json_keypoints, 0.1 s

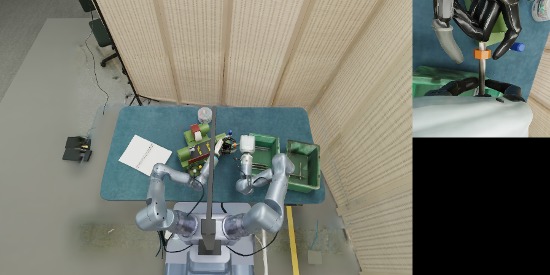R 451 -176 233, 34 5 -94, 93 15 34, 9, tips 1 107 99, -20 120 130, -26 79 87, -42 75 79, -59 69 78. L 440 -130 236, 15 -99 1, 99 15 0, 45, tips 4 86 124, 21 127 146, 30 69 105, 44 68 91, 58 62 77. Camera -152 -7 1407, 48 3 -88, 3 -100 -2
{"right": {"points": [410.7, -182.5, 345.5, 438.0, -178.7, 227.9, 464.6, -174.3, 237.7], "thumb": [1.2, 106.9, 98.7], "index": [-19.8, 120.0, 129.5], "middle": [-26.0, 78.6, 86.8], "ring": [-41.6, 74.5, 78.7], "little": [-58.9, 69.0, 77.6]}, "left": {"points": [421.8, -11.8, 235.3, 472.6, -125.4, 235.8, 408.0, -135.4, 236.1], "thumb": [3.7, 86.1, 123.8], "index": [21.3, 126.6, 145.7], "middle": [29.7, 68.6, 105.3], "ring": [44.0, 68.0, 90.9], "little": [58.1, 62.1, 76.6]}}

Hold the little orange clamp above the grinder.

{"right": {"points": [410.9, -182.7, 346.0, 442.3, -178.1, 229.9, 460.8, -175.1, 236.7], "thumb": [1.1, 106.8, 98.9]}, "left": {"points": [422.9, -10.4, 235.2, 451.2, -127.4, 235.2, 431.4, -130.5, 235.2], "thumb": [1.7, 93.0, 114.9], "index": [21.0, 117.4, 144.0], "middle": [29.7, 68.6, 105.2], "little": [58.1, 62.1, 76.5]}}
